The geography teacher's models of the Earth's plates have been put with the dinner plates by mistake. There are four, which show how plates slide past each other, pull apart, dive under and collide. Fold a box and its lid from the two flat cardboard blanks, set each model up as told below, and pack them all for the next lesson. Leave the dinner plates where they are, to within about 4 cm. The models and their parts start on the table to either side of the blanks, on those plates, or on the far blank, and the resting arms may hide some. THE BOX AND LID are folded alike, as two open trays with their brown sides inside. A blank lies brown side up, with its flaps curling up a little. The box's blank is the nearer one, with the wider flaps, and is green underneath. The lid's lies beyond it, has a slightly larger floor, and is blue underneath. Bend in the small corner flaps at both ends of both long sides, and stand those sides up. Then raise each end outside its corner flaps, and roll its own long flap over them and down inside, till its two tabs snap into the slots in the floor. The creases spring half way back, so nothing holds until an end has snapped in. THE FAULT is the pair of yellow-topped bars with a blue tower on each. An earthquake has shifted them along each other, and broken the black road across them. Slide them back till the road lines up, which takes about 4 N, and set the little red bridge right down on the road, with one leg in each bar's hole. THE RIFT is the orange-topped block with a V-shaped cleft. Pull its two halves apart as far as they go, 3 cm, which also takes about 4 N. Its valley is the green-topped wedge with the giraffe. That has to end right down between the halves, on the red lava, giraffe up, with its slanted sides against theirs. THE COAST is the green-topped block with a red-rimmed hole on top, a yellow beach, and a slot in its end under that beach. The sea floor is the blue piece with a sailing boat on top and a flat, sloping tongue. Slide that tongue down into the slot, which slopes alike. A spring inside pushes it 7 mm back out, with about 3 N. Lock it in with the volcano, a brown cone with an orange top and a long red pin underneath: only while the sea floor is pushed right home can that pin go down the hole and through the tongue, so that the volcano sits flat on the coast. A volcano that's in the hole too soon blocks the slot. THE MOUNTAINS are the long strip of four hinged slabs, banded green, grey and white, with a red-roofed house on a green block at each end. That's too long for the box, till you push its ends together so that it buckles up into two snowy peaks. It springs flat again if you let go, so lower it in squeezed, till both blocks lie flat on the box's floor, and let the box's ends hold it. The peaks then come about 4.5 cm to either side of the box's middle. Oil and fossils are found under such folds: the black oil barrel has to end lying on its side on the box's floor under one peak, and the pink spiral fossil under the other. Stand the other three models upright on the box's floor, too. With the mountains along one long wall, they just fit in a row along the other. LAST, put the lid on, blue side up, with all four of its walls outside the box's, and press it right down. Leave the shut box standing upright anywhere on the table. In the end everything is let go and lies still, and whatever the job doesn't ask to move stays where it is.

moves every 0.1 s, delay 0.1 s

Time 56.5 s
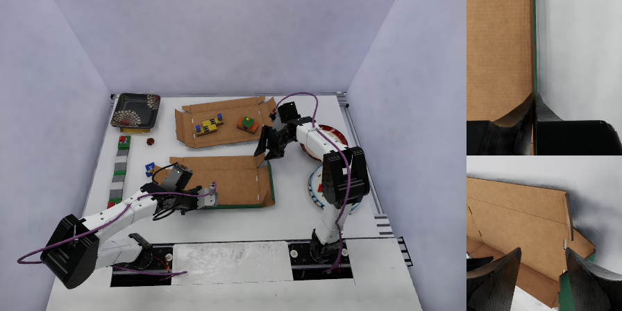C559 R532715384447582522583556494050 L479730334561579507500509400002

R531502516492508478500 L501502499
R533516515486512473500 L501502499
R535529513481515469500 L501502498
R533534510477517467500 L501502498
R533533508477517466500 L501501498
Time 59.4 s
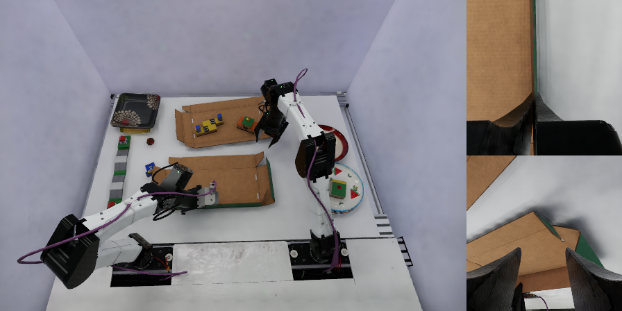C559 R536714395491600501583508445050 L479730334561579508502509400002

R519509501499494492500 L501502498
R519508501499494492500 L501502498
R518509501499494492500 L501502498
R516516502498493492540 L500501499
R514522503497493492540 L500501500500500500498
R511529504496492491531
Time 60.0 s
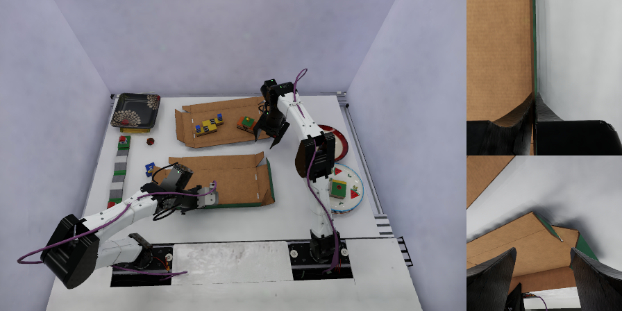C559 R536715395492600501583507445088 L479730334561579508502509400002

R509533505496492491505
R505534504496491491500
R502533502496490492500
R504524503498491493500
R504522503498491493500
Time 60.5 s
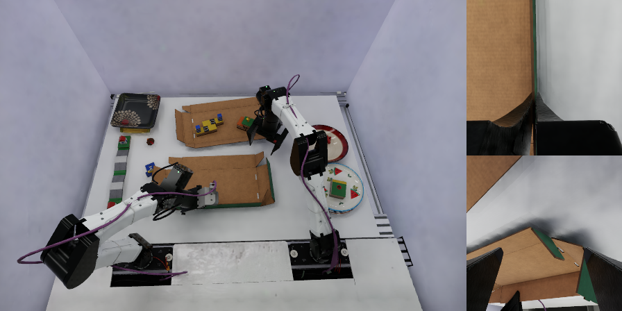C559 R534725395495600493585501447092 L479730334561579508502509400002

R506521503498491493500
R506521504498491493500
R508519500497491492500
R510518497496492492500
R512516495496492493500
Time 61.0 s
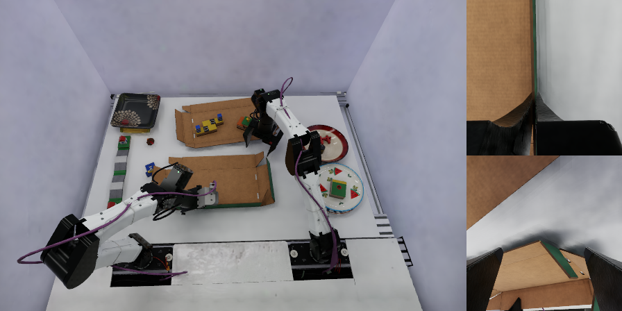C559 R531730397495600492586500448092 L479730334561579508502509400002

R514515495496493493500
R514516496496493493500
R514519495495493493500
R514520495495493493500
R514516495496493494500
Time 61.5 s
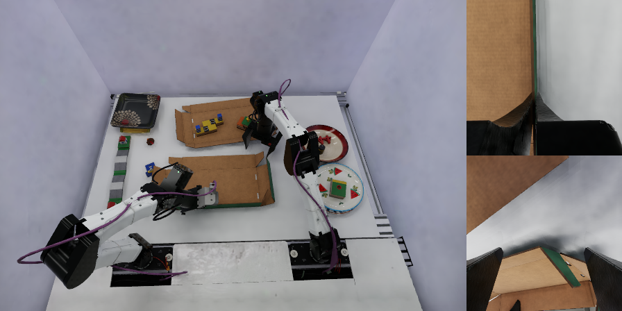C559 R531733396496599490586498449092 L479730334561579508502509400002

R514511496497493494500
R513508497498493494500
R513508497498493494500
R513508497498493494500
R513508497498493494500
R513508497498492494500
R513507497498493495500
R511505497498494496500
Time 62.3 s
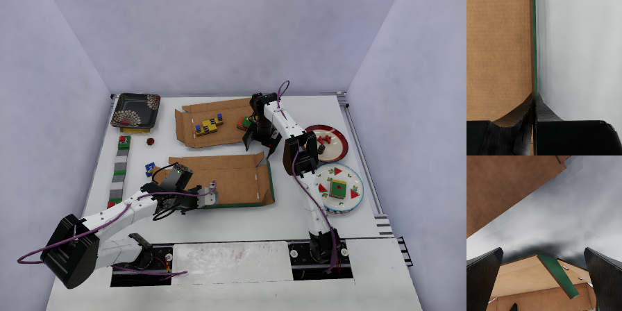C559 R532735396498599488587495451092 L479730334561579508502509400002

R509503498499496497500
R508502498499496497500
R508502499499497497500
R508502499499497497500
R508502499499497497500
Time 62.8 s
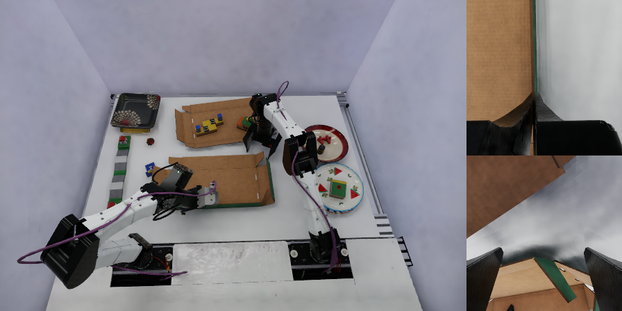C559 R533735395499599488587495452092 L479730334561579508502509400002

R508502499499497497500
R508503499499497497500
R507503499499497497500
R506502499500498498500
R505501500
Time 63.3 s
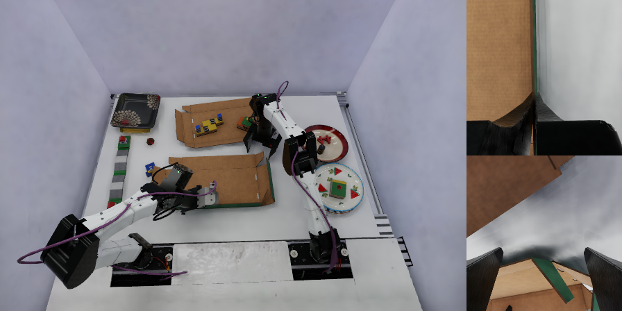C559 R533735395500599487588494453092 L479730334561579508502509400002

R505501500
R505501500
R505501500
R505501500
R505501499
R505501499
R505502496
R505502493499498499500
R505501490
R505498489
R505498489
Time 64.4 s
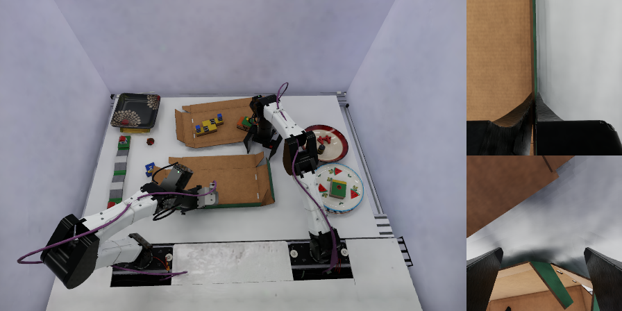C559 R534736394500599486588493453092 L479730334561579508502509400002

R504498489
R503498489500498499500
R503498489
R503498491
R503498494
